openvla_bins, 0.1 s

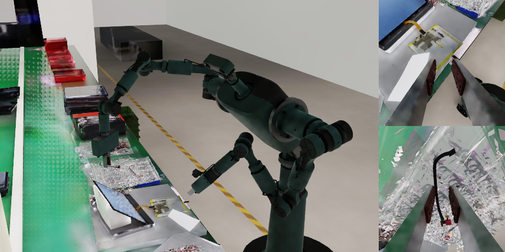R -377 173 1873, 0 94 35, 43 -31 85, 18. L 13 248 1561, -59 59 56, 48 -30 82, 20. Base. Camera 875, 0 -94 -34

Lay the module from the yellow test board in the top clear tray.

128 135 129 127 128 128 0 128 128 128 128 128 128 61 128 128 128
